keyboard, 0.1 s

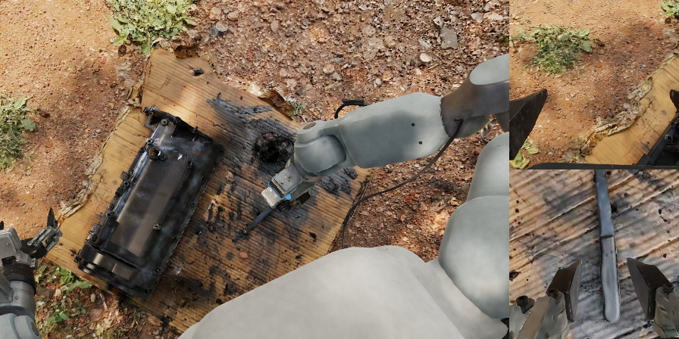R 62 1281 154, -21 96 -21, -63 4 77, 41. L -462 1107 104, -19 60 78, 96 -4 27, 101. Camera 1341, 0 98 18, 100 0 0

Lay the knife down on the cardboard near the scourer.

R> r20
